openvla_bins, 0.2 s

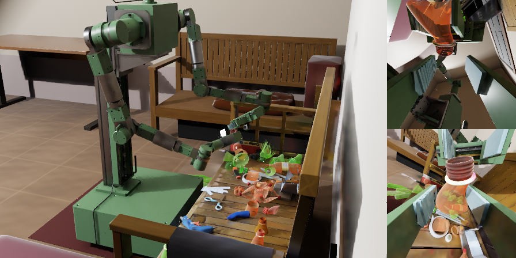R 191 42 1859, 50 -15 86, 78 -36 -51, 44. L 190 -19 1861, -63 31 -71, 64 -32 -70, 47. Base. Camera 916, 0 -94 -34

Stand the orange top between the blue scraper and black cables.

128 128 128 128 128 128 118 129 108 130 129 128 129 137 128 128 128
